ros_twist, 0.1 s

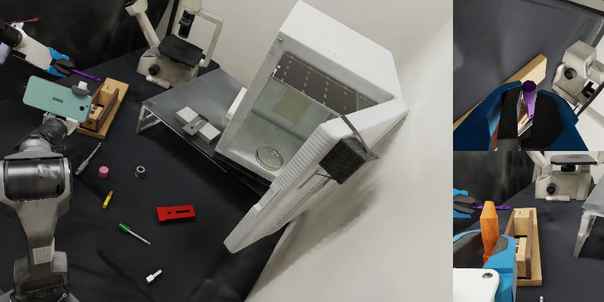R 391 64 169, 87 41 -25, 42 -91 -2, 21. L 543 283 102, 76 -19 -63, 65 28 70, 14. Camera -174 -509 867, 74 13 -66, 47 -80 37

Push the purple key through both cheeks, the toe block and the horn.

right_twist: {linear: {x: 0.000, y: 0.000, z: 0.000}, angular: {x: 0.00, y: 0.00, z: 0.00}}
right_gripper: {position: 0.003}
left_twist: {linear: {x: 0.003, y: -0.005, z: -0.025}, angular: {x: 0.03, y: -0.01, z: 0.02}}
left_gripper: {position: 0.000}
